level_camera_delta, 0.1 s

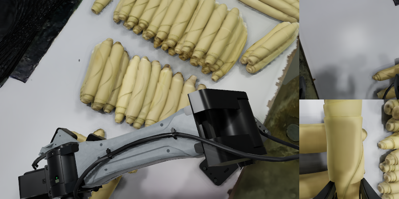R -110 708 93, 2 94 34, 43 -31 85, 28. L -343 500 -17, -29 89 34, 73 -2 68, 98. Camera 796, 0 95 30, 100 0 0

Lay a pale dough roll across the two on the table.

R505511496502506496499 L500500500
